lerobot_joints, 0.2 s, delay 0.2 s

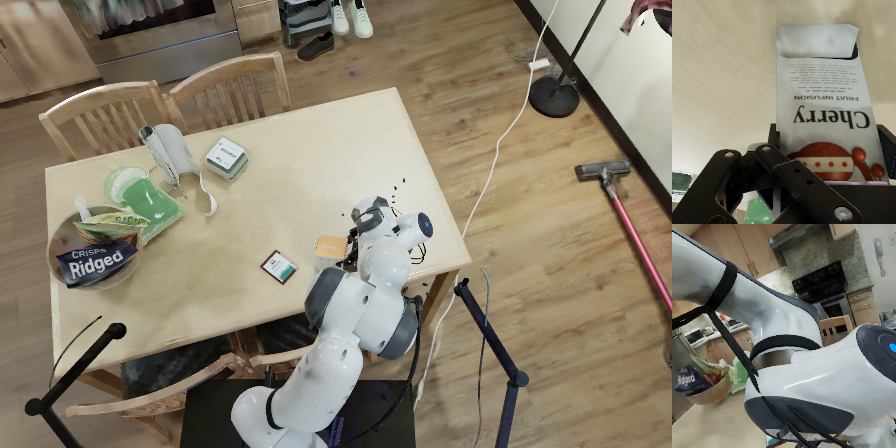R joints -44 37 19 -112 35 129 -135, 553 -126 94, 11 63 -77, -98 18 1, 69. Camera -100 -114 1575, 45 0 -89, -1 -100 -1
{"j1.pos": -43.7, "j2.pos": 37.0, "j3.pos": 19.0, "j4.pos": -112.1, "j5.pos": 35.1, "j6.pos": 128.8, "j7.pos": -135.1, "grip.pos": 78}

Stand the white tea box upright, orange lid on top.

{"j1.pos": -43.6, "j2.pos": 37.5, "j3.pos": 18.9, "j4.pos": -111.4, "j5.pos": 34.8, "j6.pos": 128.2, "j7.pos": -134.9, "grip.pos": 34}
